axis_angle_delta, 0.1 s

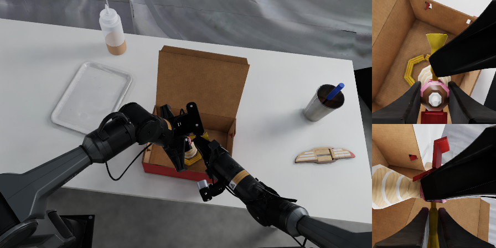R 259 -15 176, 66 71 -27, 11 26 96, 9. L 258 20 174, 23 -41 -88, -92 -39 -6, 27. Camera -2 14 851, 42 2 -91, 14 -99 5

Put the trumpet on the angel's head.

right position: 0.0 -0.2 0.3; rotation: 0.09 -0.95 0.29 0.5; gripper: 2.9
left position: 0.2 -0.4 0.3; rotation: -0.81 -0.59 -0.02 1.4; gripper: 0.0
